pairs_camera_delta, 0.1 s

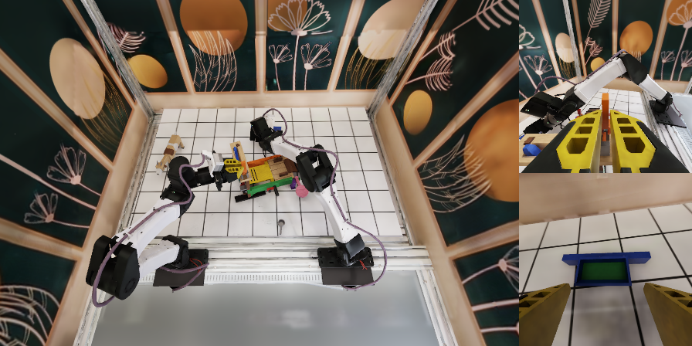R 32 -191 1160, 4 -35 93, 99 10 0, 92. L -63 -20 786, 96 -26 12, 28 84 -47, 7. Camera 951, -1 -51 -86

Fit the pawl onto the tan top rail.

R: position x=-2 y=+1 z=-1 rotation rx=+0.0 ry=-0.1 rz=-0.2 grip=+1 | L: position x=-1 y=+0 z=+7 rotation rx=-1.5 ry=+0.0 rz=-0.1 grip=-7
